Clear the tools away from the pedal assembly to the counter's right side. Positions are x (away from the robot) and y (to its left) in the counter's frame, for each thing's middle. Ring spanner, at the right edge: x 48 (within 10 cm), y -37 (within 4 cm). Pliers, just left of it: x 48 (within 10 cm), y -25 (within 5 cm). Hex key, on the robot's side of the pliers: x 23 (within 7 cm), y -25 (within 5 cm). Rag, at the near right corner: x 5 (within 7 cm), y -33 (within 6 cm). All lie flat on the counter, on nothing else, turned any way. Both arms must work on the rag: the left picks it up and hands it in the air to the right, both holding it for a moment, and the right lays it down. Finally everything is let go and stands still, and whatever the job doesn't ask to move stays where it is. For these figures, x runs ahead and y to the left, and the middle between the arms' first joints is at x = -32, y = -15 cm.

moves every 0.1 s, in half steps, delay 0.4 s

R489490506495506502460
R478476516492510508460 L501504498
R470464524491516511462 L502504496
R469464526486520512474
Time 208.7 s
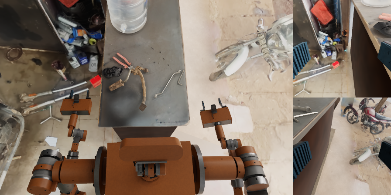C570 R601793351500537593596473511088e618774207 L402794367497538592600503502088e403785222

R464458528486520513487
R467460527486520513495
R464458528488520512500
R461456529490518513500
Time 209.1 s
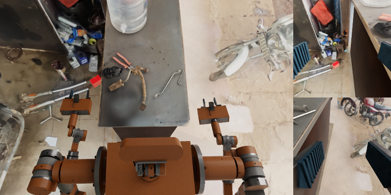C570 R597791353507547588598479503049e604780214 L402794367497538592600503502088e403785222

R473470521497508507500
R491486511
R501496503
R501496503
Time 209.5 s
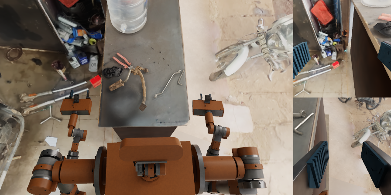C570 R590784357516559579599487490042e580786233 L402794367497538592600503502088e403785222

R501496503
R498496504
R499498502
hold
R490488509496506505500
R477480514491512507500
R467470521489516510500
R464466522486518513500
R461464525484520513500
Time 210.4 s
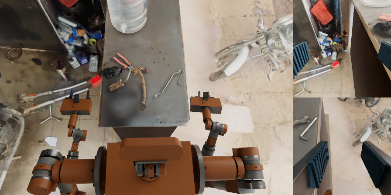C570 R588781359517561577599489487041e571785241 L402794367497538592600503502088e403785222

R460464526484520513500
R458462526487518514500
R460462526488516512500e479464593
R475476518493508506500e505486559
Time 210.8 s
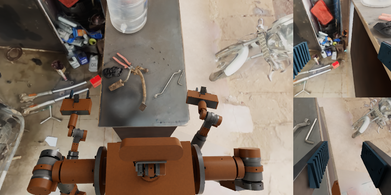C570 R582776362522571567597493475041e556780258 L402794367497538592600503502088e403785222

R498486510
hold
hold
hold
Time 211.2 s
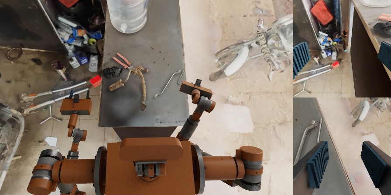C570 R574771366523580556593498464041e545772276 L402794367497538592600503502088e403785222

R493502506e502500501
R473508523501500503500e506502507
R448518541499498506500e513502516
R430526552499498506500e518502525
R419538557498500506500e521502531
R413552554495502507500e525500537
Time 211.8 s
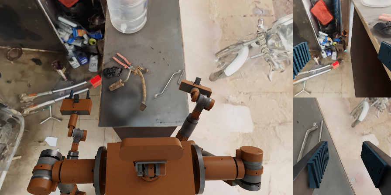C570 R573769367524579556593498463041e546772279 L402794367497538592600503502088e403785222

R418562548493504506500e527498538
R430570537490506502500e528498541
R444576528489510500500e527496538
R463574521492512499500e525496533
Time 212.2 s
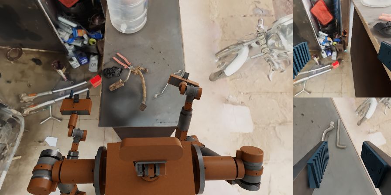C570 R556777379519581555593503463041e550772284 L402794367497538592600503502088e403785222

R477566512492512499500e523496527
R491552507493510497500e516496522
R498530506497506497500e510498513
R499510502e505500504
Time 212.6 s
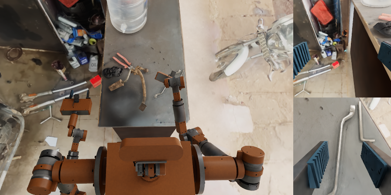C570 R542793387521585548590503456041e556772292 L402794367497538592600503502088e403785222

hold
hold
hold
hold
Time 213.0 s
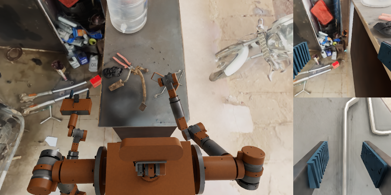C570 R539802388525587543587499451041e559771296 L402794367497538592600503502088e403785222

R500504500
R500508500
R502510501
R502510501
R502512501
R502512501
R503510499
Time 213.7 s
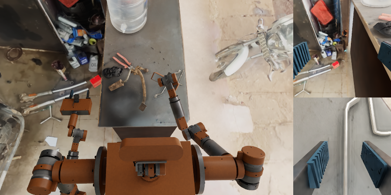C570 R539803389525587543587500451041e559771296 L402794367497538592600503502088e403785222

R503510499
R502510501
R502510501
R500510500
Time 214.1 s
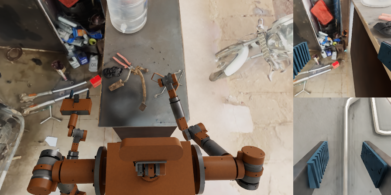C570 R540805389525587543587500451041e560772296 L402794367497538592600503502088e403785222

R501510498
R501510498
R500510500
R500510500
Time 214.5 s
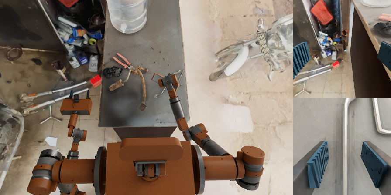C570 R540807389525587543587500451041e560772295 L402794367497538592600503502088e403785222

R500510500
R500510500
R501510498
R501510498
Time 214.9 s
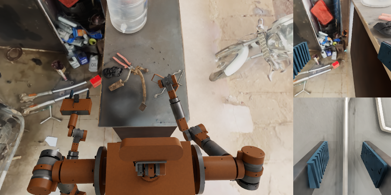C570 R540809389525587543587500451041e561773295 L402794367497538592600503502088e403785222

R500500500
R500500500
R500502500
R501498498
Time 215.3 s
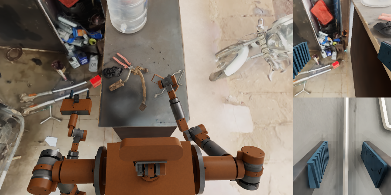C570 R540811389525586544587500451041e561773294 L402794367497538592600503502088e403785222

R500498496
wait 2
R500502500500500500460
R500502500500500500460
R500500500500500500470
R500500500500500500482
R500500500500500500494
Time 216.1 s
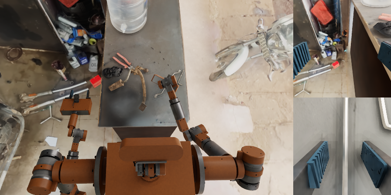C570 R540811389525587544587500451036e561773294 L402794367497538592600503502088e403785222

R500500500500500500495
R500500500500500500495
R500500500500500500495
hold
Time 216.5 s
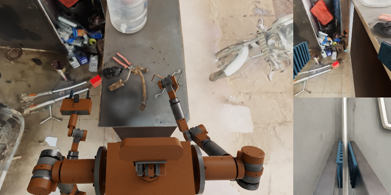C570 R540811389525587543587500451006e561773294 L402794367497538592600503502088e403785222

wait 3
R501480503
R502460505
R508446527500490500495
R511438550502480501495
R517440562502480501495
R521446568500478500495
R520452565501480498495
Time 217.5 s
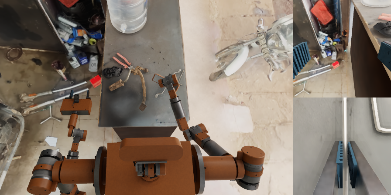C570 R541806389524587543588499452006e561772297 L402794367497538592600503502088e403785222

R519458558503484499495
R510476533502492501495
R505492509
hold
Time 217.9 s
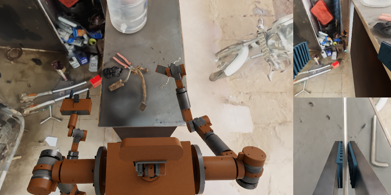C570 R544795402516587546595499468006e565767307 L402794367497538592600503502088e403785222

hold
R501502507500498500495e500498504
R504508521498494499495e504492511
R507518540497490497495e508484521
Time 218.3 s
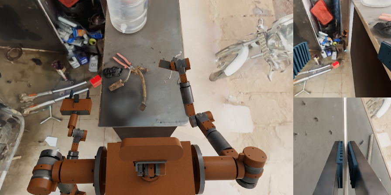C570 R546791408514587547596499473006e568764312 L402794367497538592600503502088e403785222

R511526555497486497495e514480528
R515532565497482497495e516474533
R520534574499482497495e519468537
R522538575498482499495e522464540
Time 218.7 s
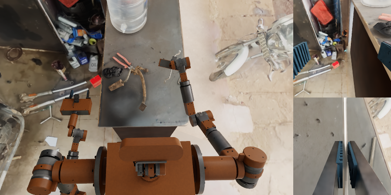C570 R546792411513587548597499476006e568762314 L402794367497538592600503502088e403785222

R524540571498482499495e521460542
R524536565499482502495e522458540
R523532558499484502495e521458537
R522528551499488502495e520458535
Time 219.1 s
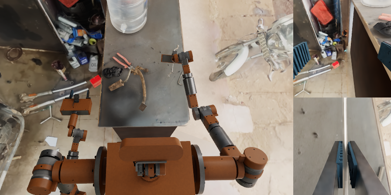C570 R549799426508587548599497490006e572757321 L402794367497538592600503502088e403785222

R518524540501490503495e518462529
R515518530501492503495e516472522
R513512521501494503495e513476516
R508504512e507488509
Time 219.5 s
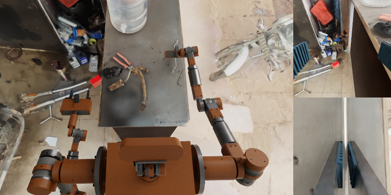C570 R553808440500588548600498504006e576748329 L402794367497538592600503502088e403785222

R503502503e501494503
hold
hold
hold
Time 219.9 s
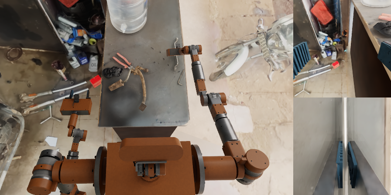C570 R555810446495587549600500509006e579742334 L402794367497538592600503502088e403785222

hold
R500502500500498500531
R500500500500498500531
R503500499500500500523
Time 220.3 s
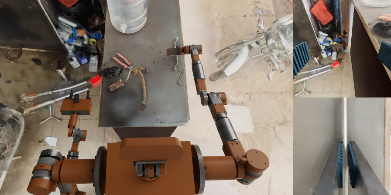C570 R555810447495587549600500509006e579742334 L402794367497538592600503502088e403785222

R500500500500500500510
hold
hold
hold
hold
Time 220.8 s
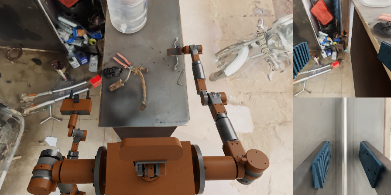C570 R555810447495587550599500510036e579742334 L402794367497538592600503502088e403785222

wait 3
R502476490497504501500
R503452482496506500500
R506440457491514501500
R506434431486524503500
R504444430488522503500
R505450433488518503500
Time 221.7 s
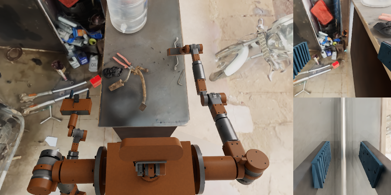C570 R556807445496588548600500509036e579743333 L402794367497538592600503502088e403785222

R503474462493510501500
R499492497
hold
hold
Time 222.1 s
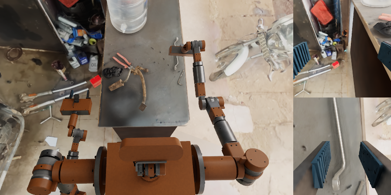C570 R558794431501592539600502493036e578747330 L402794367497538592600503502088e403785222

R501506483497506501500e499508493
R505522443488518503500e493524480
R509538404479528504500e488538467
R509542384474536504500e487544460
R508534390477534503500e486540461
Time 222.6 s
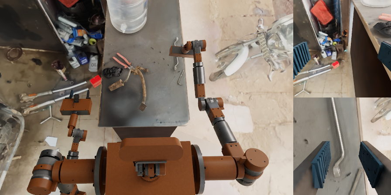C570 R558792428502593537599502489036e577749329 L402794367497538592600503502088e403785222

R506520426486522503500e492526473
R501508472496508500500e498510490
hold
hold
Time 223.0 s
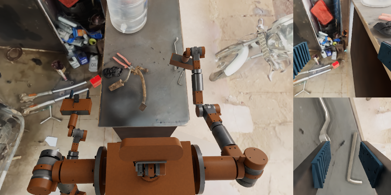C570 R561799407506598520594501467036e575756323 L402794367497538592600503502088e403785222

hold
hold
R500522500500504500500e500504496
R499566497500508500500e499518482
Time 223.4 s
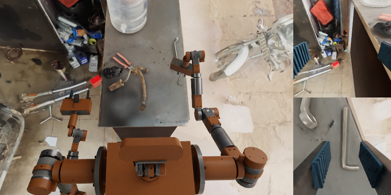C570 R561801400507599515592499461036e574760319 L402794367497538592600503502088e403785222

R499574493498508499500e498520480
R499538491e498510488
R499506497
R498512504
R500504500
hold
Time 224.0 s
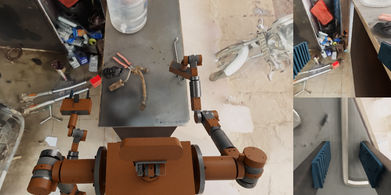C570 R561811399508599515590499456036e574762316 L402794367497538592600503502088e403785222

hold
R500502500500500500464
R498500499500500500464
R498500499499500502475
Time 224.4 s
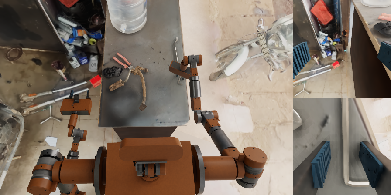C570 R561811400508598515590499456036e574762316 L402794367497538592600503502088e403785222

R500502500499500502487
R500500500500500500495
R501500498500500500495
R500502500500500500495
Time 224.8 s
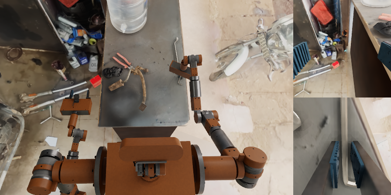C570 R561811400508598515590499456010e574762316 L402794367497538592600503502088e403785222

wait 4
R499482497
R499464497
R480452496
R463446490
R454454487
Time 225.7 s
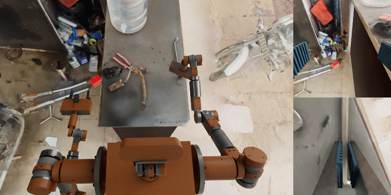C570 R561811400508599515590500456006e574762316 L402794367497538592600503502088e403785222

R452464486
R471480492
R491494501
hold
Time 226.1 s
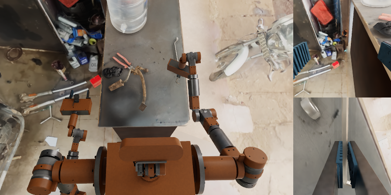C570 R556802397508599514590499456006e571760318 L402794367497538592600503502088e403785222

hold
R470516494e490504493
R403554473500504500495e466508477
R358578452500504500495e451510468
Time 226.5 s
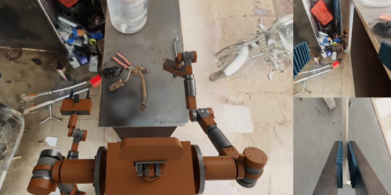C570 R550798396508599515590500456006e567758317 L402794367497538592600503502088e403785222

R384564450500502500495e460508472
R454528476e483502488
R493506497
hold
hold
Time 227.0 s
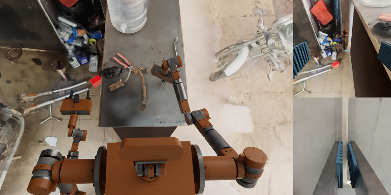C570 R530810390508599515589500453006e561760314 L402794367497538592600503502088e403785222

hold
R502500501500500500531
R500500500500500500531
R500500500500500500523
